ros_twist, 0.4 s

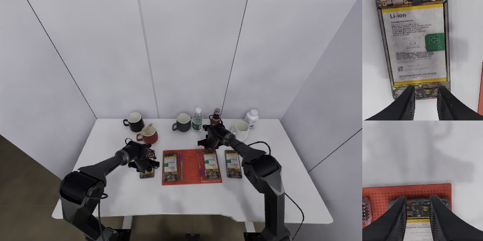R 429 -123 40, 21 1 -98, 1 -100 -1, 23. L 290 202 41, 6 -2 -100, 3 -100 2, 22. Camera -87 7 853, 66 3 -75, 2 -100 -2

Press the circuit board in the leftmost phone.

right_twist: {linear: {x: 0.000, y: 0.001, z: 0.001}, angular: {x: 0.01, y: 0.01, z: -0.01}}
right_gripper: {position: 0.007}
left_twist: {linear: {x: -0.002, y: 0.002, z: -0.005}, angular: {x: 0.00, y: 0.02, z: 0.02}}
left_gripper: {position: 0.007}
